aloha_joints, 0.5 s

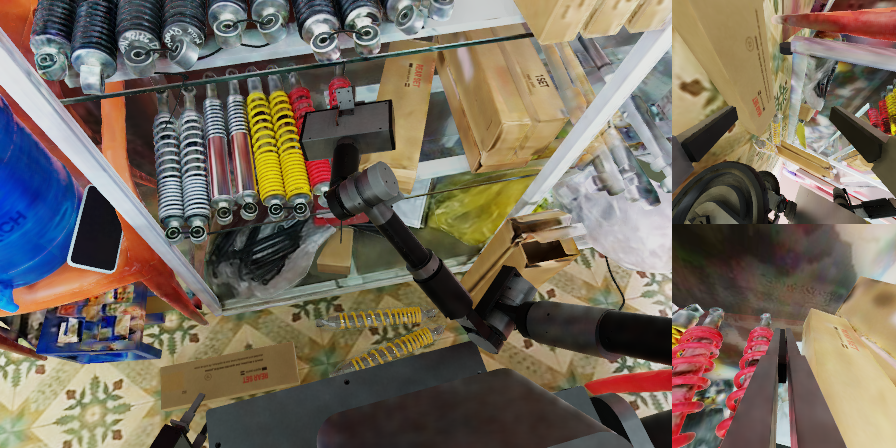R joints -63 106 55 -100 -53 79 27, 659 -130 588, 92 -31 -26, -25 -94 23, 0. L joints -38 -69 101 -106 -144 20 43, 234 308 150, 77 -52 -38, 43 -2 90, 82. Camera 93 44 1210, 44 -11 -89, -24 -97 0
[-0.666, -1.206, 1.764, -1.858, -2.514, 0.341, 0.755, 1.00, -1.093, 1.845, 0.964, -1.753, -0.923, 1.375, 0.478, 0.00]

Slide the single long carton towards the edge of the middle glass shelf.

[-0.666, -1.206, 1.764, -1.858, -2.514, 0.341, 0.755, 1.00, -0.785, 1.887, 1.428, -1.324, -0.906, 1.340, 0.684, 0.00]
